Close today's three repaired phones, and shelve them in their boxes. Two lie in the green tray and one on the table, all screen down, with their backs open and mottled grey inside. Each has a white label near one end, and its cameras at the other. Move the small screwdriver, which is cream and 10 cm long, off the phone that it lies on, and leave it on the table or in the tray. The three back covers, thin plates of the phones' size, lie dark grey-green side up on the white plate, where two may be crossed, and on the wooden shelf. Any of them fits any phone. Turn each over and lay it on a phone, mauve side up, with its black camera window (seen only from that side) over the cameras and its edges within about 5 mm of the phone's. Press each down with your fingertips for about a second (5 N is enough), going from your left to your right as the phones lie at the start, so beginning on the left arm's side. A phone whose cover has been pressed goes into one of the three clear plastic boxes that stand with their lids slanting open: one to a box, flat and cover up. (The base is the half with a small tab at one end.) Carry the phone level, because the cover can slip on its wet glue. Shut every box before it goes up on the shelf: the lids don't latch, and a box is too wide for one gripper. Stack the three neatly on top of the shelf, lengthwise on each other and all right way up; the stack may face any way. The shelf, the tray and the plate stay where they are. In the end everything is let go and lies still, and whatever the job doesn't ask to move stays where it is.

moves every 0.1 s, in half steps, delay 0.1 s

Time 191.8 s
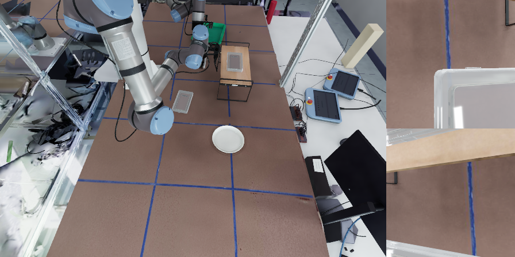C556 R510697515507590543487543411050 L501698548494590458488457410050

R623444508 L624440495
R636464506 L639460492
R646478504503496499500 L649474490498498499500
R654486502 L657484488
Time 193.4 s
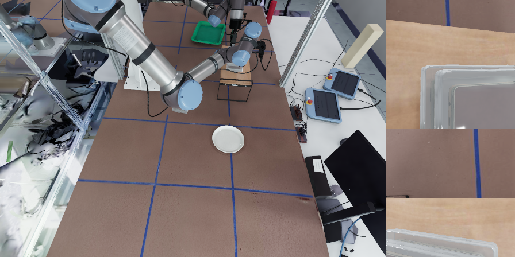C556 R569694513505590543489544411050 L560696547495590456491456411050

R498506508 L501500494
R496502507 L499498493
R496502507 L499496493
R496500507 L499496493
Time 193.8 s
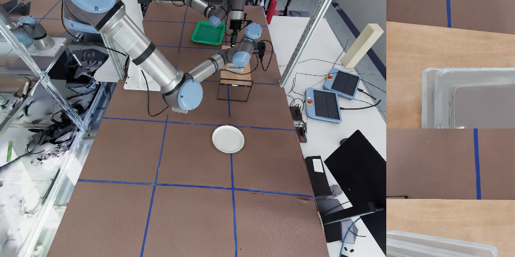C556 R569695513505590544489544411050 L560696547495590456491456411049

R496500507 L499496493
R495506509 L498502495
R494514511 L498508495
R494520511 L498514495
R494524511 L497518496
R492524511 L496518495498504499500
R492522510 L496516495
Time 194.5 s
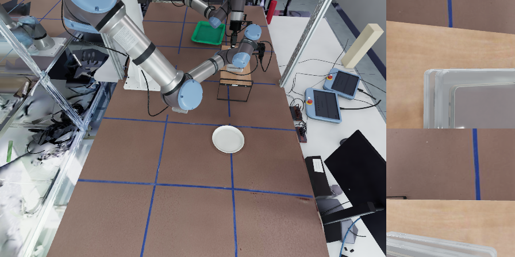C556 R570697514506590543489544411050 L561699547495590456491456411049

R492516510 L497512494
R492510510 L497506494
R493506508 L497502494
R493504508 L497500494
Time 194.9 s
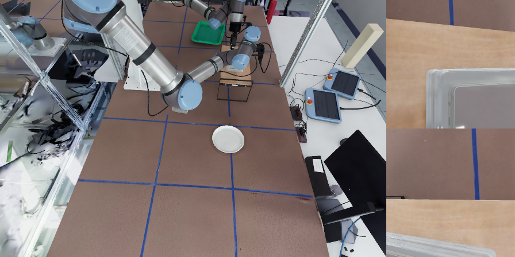C556 R569699514506590543489544411050 L560700547494590456490456411050

R493504508 L497498494
R493502508 L497498494
R494502511 L497498494
R494502511 L497498494
R494504506500500500500 L496500498501500498500
R495506502498500499500 L496502500503500499500
R496506495 L496502507
R494504490497500501500 L495502513505500498500
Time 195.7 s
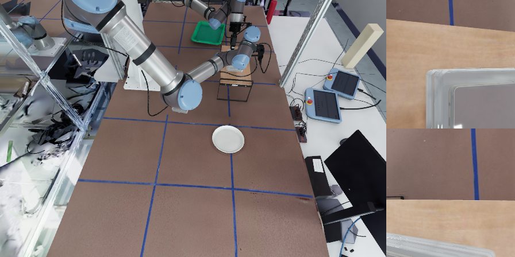C556 R569699514506590543489544411050 L560700547495590457490456411049

R493498483 L498496520
R496492475 L500488525
R492460468 L499458527
R490428465 L500426530
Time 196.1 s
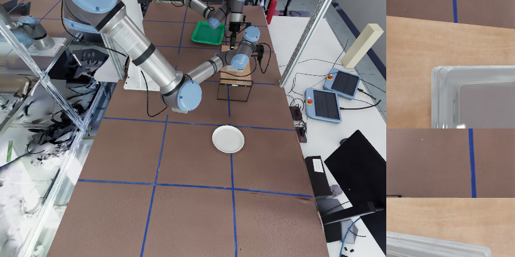C556 R569699512505590542488543410050 L560700549495591458490458410049

R455422457 L467418510
R423424449 L434420491
R377446437 L388440464
R342464430 L352460442
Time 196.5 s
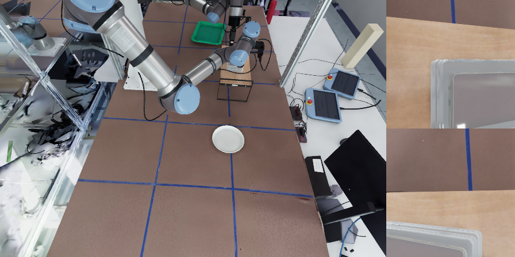C556 R564691508505590542488543410050 L557692550495591459490458410049

R317480423 L324476427
R300490423 L311486417
R293494421 L304490413
R291496420 L300492411
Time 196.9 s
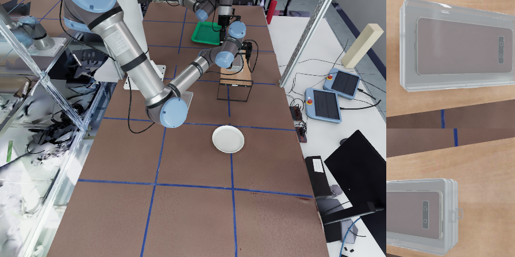C556 R544687499505590542488543410050 L538688542495591459489458410049

R292500418 L301498410
R294504417 L304502409
R305518414 L315520406499504502500
R316532411500502500500 L325534402
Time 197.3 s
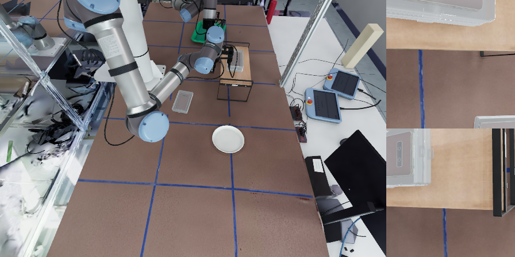C556 R519688489505591542488543410050 L514688531495591459489459410049

R334556407500506500500 L343556396499508502500
R349576401500508500500 L356576392498508499500
R368602396500510500500 L373602385498510499500
R384622391500512500500 L389624382498512499500
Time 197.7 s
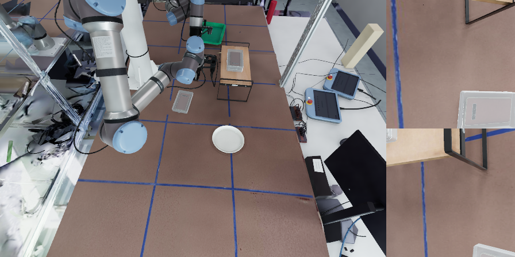C556 R499694478506591542487542410050 L495694519494591459487458410049

R399632393500512500500 L404632384500512500500
R412636395501514498500 L414634390500514500500
R426626405500512500500 L428620402500512500500
R439612416500510500500 L440604415500510500500
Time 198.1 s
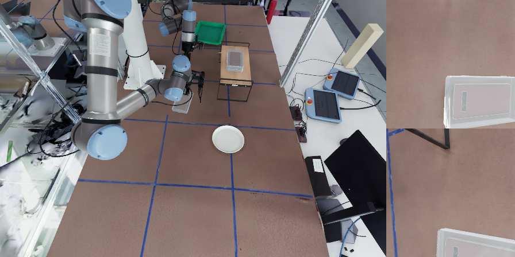C556 R485711464509591542482543411050 L482712504492591459482458411049

R453586436500508500500 L454580434498508499500
R465564451500506500500 L465558451498506499500
R478542470 L479536468
R485526481 L485520481
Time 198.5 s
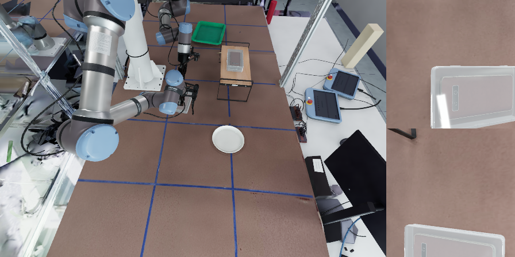C556 R480720457510590541479543412050 L477721497491591459480458411049

R492514489 L492510489
R497508494 L497504494
R497504496 L498500495
R499504497 L499498497
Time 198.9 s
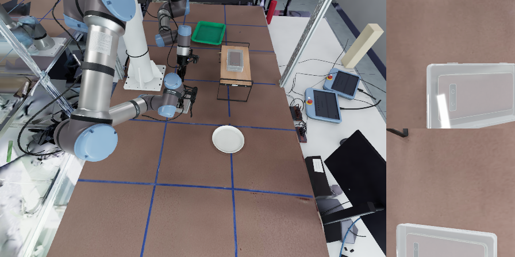C556 R479722455510590541478543412050 L475723496490591459479458412049

L499498497
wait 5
R499512502 L501514498
R501526503 L502528496
R504556505 L502558492
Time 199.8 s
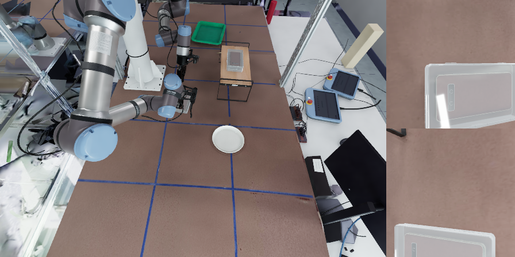C556 R479723455510591541478542412050 L475723495490591459479458412049

R507582508 L503584490
R508594511 L501596489
R508598511 L500602488
R508586511 L499588490
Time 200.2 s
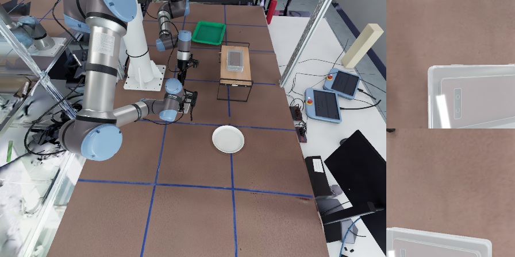C556 R480731455510591541478542412050 L476731494490591459479458412049

R506572510 L496574491
R503552511 L498554492
R501536510 L498538492
R500522512 L500524491
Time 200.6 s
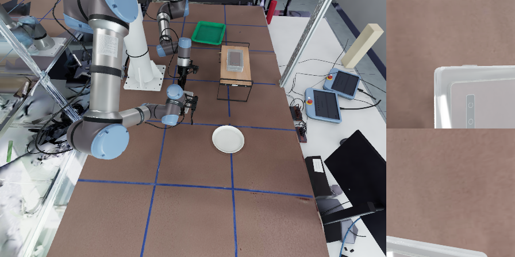C556 R480741456510591541478542412050 L475741493490591459479458412049

R500510513503498499500 L500512491499500502500
R500504513 L501506489
R500500513 L501502489
R500498512 L500500491
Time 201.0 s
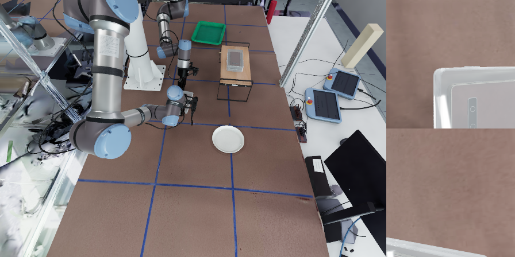C556 R480743457510590542479543412050 L475743492490591459479458412049

R500498512 L501498494
R501498510 L501496494
R500496509 L501496494
R500496509 L500496496
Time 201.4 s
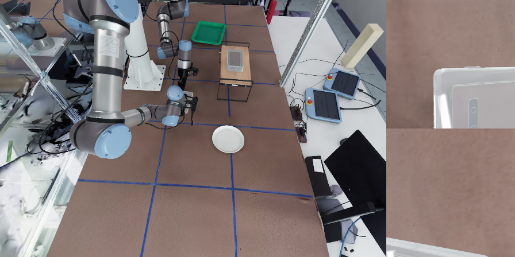C556 R480743458510590542479543412050 L475743492490591459479458412050

R500496509 L500496496
R500496509 L500494496
R500496509 L500494496
R500496509 L500494496
R500496509 L500494496
R500484509 L500482496
R500470509 L500470496
R501450514 L501448498497500501500
R506430519 L504430502
R512414536 L512414520
R521402553503496499500 L519402536497498501500
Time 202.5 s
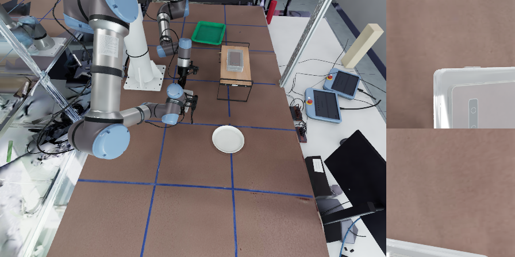C556 R481739458510591541478542412050 L475739492490591459479458412050

R530392574503496499500 L527392556497496501500
R538384589504494500500 L534386571
R543380601504494500500 L539382583497494501500
R545376606504492500500 L540380590498494499500
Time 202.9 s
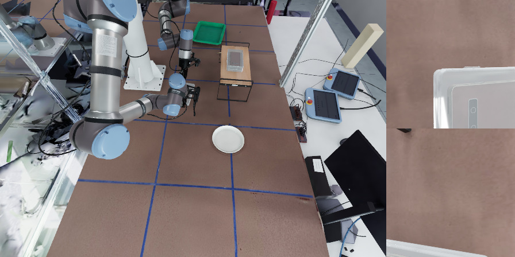C556 R484728464510591541479542412050 L478728498490590459480457412050

R547374610503492499500 L542378594498494499500
R546374612503492499500 L542378594498494499500
R546374612503492499500 L541378595
R546374612503492499500 L541378595497494501500
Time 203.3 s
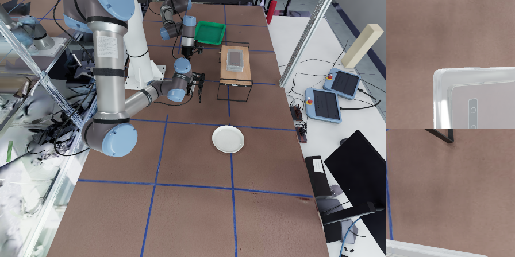C556 R490714476509591541481542411050 L483714510491590458483457411050

R546374612503492499500 L543378596
R546374612503492499500 L543378596497496501500
R551378607504492500500 L548384592498496499500
R556384606504492500500 L554390589498496499500
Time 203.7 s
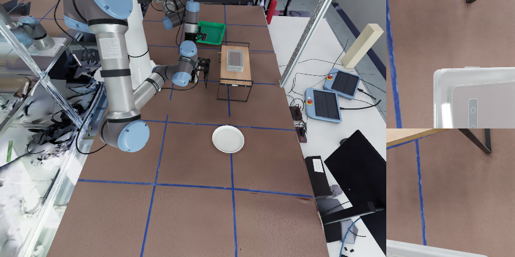C556 R496701488508591541483542411050 L489700521492590458485457411050

R568398596504492500500 L566404579
R579408589503494499500 L579414573498496499500
R596426580503494499500 L595432563
R609440571503494499500 L609444555498496499500
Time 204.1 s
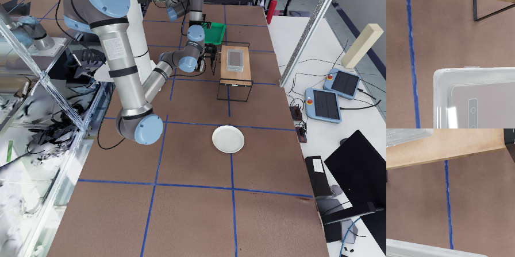C556 R504689498507590542485543411050 L497689532493590458487457411050

R626456562503494499500 L625460546
R639470553503494499500 L639474537
R651480546503494499500 L650484530496498500500
R657486542503494499500 L655490525
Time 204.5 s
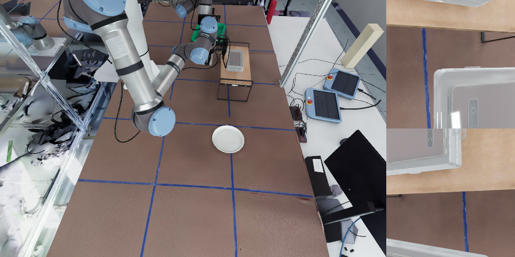C556 R519685505506590542487543411050 L511685538494591458488458410050

R661490540503494499500 L658492523496498500500
R661490540504494500500 L661494522
R661490540504496500500 L662494520
R661490540504496500500 L662494520498498499500
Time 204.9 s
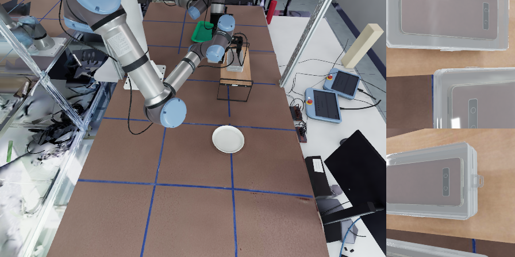C556 R539685509506590542488543410050 L530685542494590457489457410050

R659492539 L662496520
R658492541503494499500 L659496521
R628506536503494499500 L633510516
R602518531503494499500 L605522512498498499500
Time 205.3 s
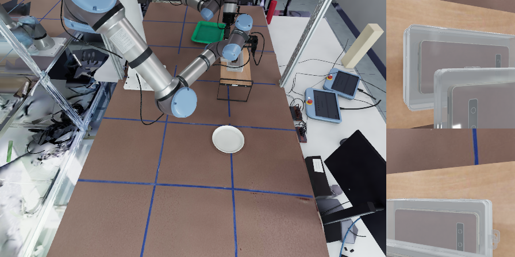C556 R558685512505590543488543411050 L549685545494590457490457410050

R566526525 L568530505
R537530520 L540532501
R518520517 L522524498
R506512515 L509514496
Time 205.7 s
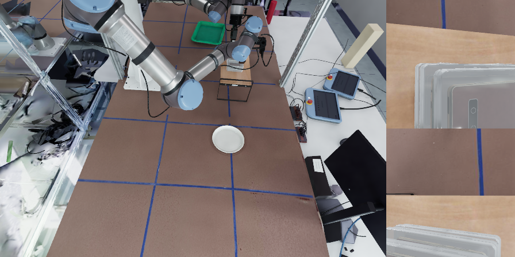C556 R569689513505590543489543411050 L559689546495590457491457410050

R499504515 L505506496
R497500514 L501502494
R495496513 L498498495
R495494513 L498498495
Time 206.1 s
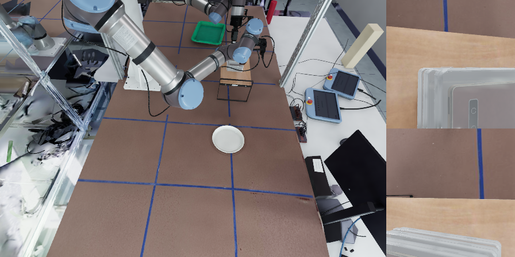C556 R569690514505590543490544411050 L560691547495590457491457410050

R495494513 L497496494
R495494513 L497496494
R493498512 L497502494498502499500
R491504513503500499500 L496508495498504499500
R490510515 L496514495
R487516516503502499500 L493518496
R488514514 L495518497
R490514515 L496516495
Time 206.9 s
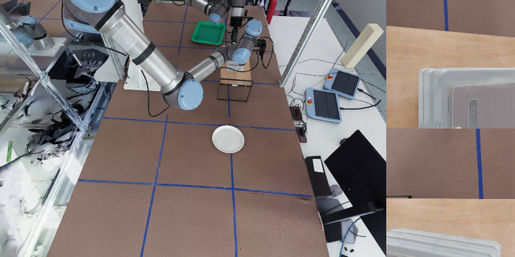C556 R569692514506590543489544411050 L560692547495590457491457410050

R491508513 L496510495
R492504514 L496506495
R492500514 L496502495
R492498514 L497500494
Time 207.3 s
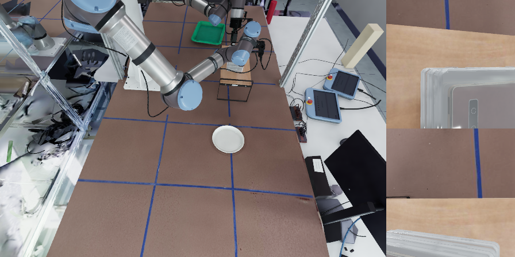C556 R569694514506590543488544411050 L560694547495590457490457410050

R492498514 L497498494
R493496512 L497498494
R493496512 L497498494
R492496511 L497496494
R493498508499498502500 L496498498500502500500
R493500505497498501500 L495500502503502499500
R492500498 L495500509
R493500492 L496502516
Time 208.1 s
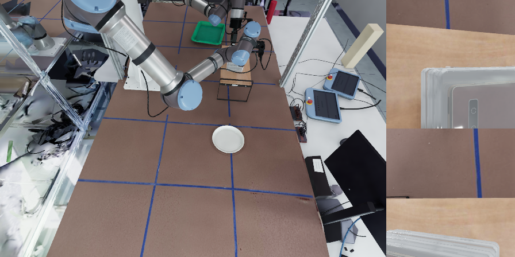C556 R569694514506590543488543411050 L560694547495590457490457410050

R495488484 L499490522
R496478475 L500482530
R495438468 L502442538
R493400462 L502404542
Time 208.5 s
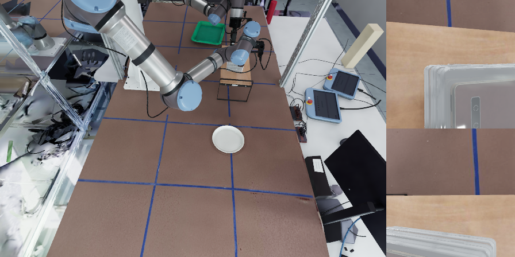C556 R568693513506590542488543410050 L560693549495591458489457410049

R482368454499498502525 L493372551502500501526
R473348444499498502525 L485352560502500501526
R469352444500500500538 L479356564502500501539
R466362445500500500538 L477364563500500500539
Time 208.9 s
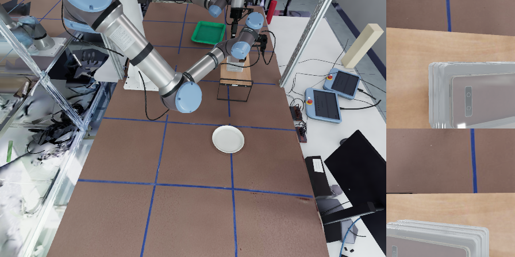C556 R566680507505591542489542410055 L559680554495591458489458410055

R470392454500500500529 L478394552500500500527
R476416464500500500514 L482418541500500500514
R484446475500500500507 L489448528
R490466485 L494470519
